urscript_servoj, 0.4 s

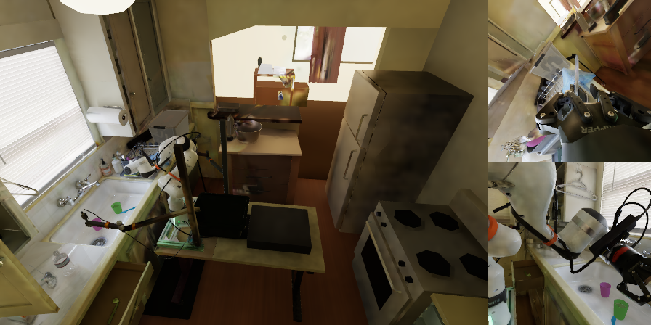R joints -121 54 100 -148 -123 75 -10, 364 -415 200, -6 -94 -33, -68 28 -68, 41. Camera -690 1269 1427, 10 -81 -57, -99 -13 0
servoj([-2.1106, 0.9501, 1.7460, -2.5820, -2.1389, 1.3133, -0.1724])
rq_move(131)

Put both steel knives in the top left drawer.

servoj([-2.1228, 0.9305, 1.7505, -2.5732, -2.1410, 1.3135, -0.2091])
rq_move(134)
